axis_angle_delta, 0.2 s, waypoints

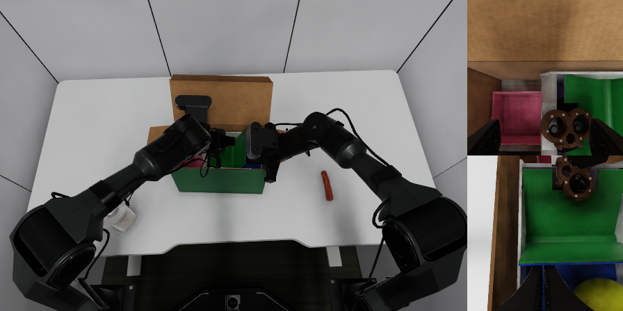R 320 -48 171, 7 61 -79, 100 -6 4, 0. L 358 69 201, 43 -1 -90, -5 -100 -1, 65. Camera 1 -1 880, 42 -1 -91, -1 -100 0

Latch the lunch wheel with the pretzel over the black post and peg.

left position: -0.5 3.7 1.7; rotation: -0.05 0.86 -0.51 0.5; gripper: 6.7
